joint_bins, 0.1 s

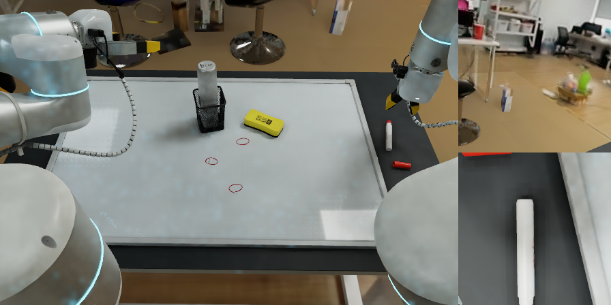R joints -118 64 -37 87 -51 44 -76, 813 -461 88, 2 -1 -100, 28 96 0, 48. L joints 86 70 23 109 -3 90 5, 928 235 252, 70 -63 -33, -62 -77 15, 134. Camera 59 30 833, 64 -2 -77, -3 -100 0

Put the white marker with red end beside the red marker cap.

134 124 122 126 125 134 130 89 128 128 128 128 128 128 128 255
